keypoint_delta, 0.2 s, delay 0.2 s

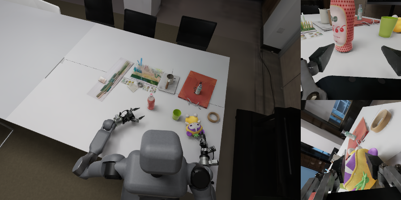R 441 1178 439, 15 10 98, 56 81 -17, 41. L -47 1212 648, 86 13 49, 50 1 -87, 87. Camera 1289, 2 84 54, 100 -2 0

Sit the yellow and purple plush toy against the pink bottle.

R491504498523508498504508495 L449495518503502498496500505
